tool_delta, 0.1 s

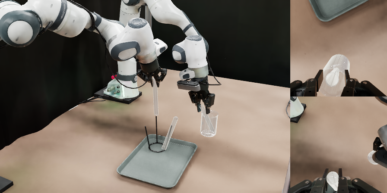R 46 489 1334, 22 85 47, 96 -10 -25, 20. L 276 631 1356, 18 98 -4, -65 15 75, 47. Camera 767, 0 38 92, 100 0 0

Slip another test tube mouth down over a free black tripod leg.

R498501504500500500480 L500500500500500500499
